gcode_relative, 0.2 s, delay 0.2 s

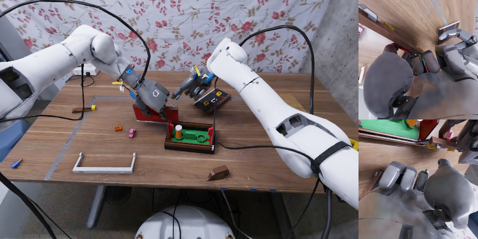R 618 44 135, -32 69 -65, -70 29 65, 37, tips -42 -137 237, -41 -185 237, -13 -138 139, 5 -143 129, 24 -149 124. L 555 128 96, 37 7 -93, -6 -99 -10, 33, tips -57 147 225, -57 189 226, -25 148 130, -6 153 123, 13 163 111. Camera 39 18 617, 69 2 -73, 1 -100 -1

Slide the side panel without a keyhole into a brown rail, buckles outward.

T1 G91 G1 X0.0 Y0.0 Z0.0 A0.0 B0.0 C0.0 S40.6
T2 G91 G1 X-0.8 Y0.3 Z-0.1 A0.1 B0.0 C-0.1 S34.3
